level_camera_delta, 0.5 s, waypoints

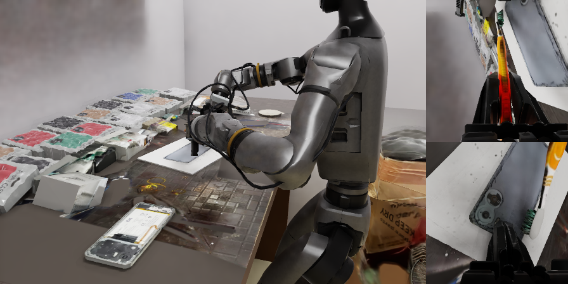R -18 322 947, -30 81 -50, -94 -35 -1, 0. L -55 268 828, -39 34 86, 1 93 -37, 12. Camera 339, 0 33 94, 100 -1 0

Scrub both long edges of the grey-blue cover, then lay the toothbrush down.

R507510501502501496500 L504499511500500501488
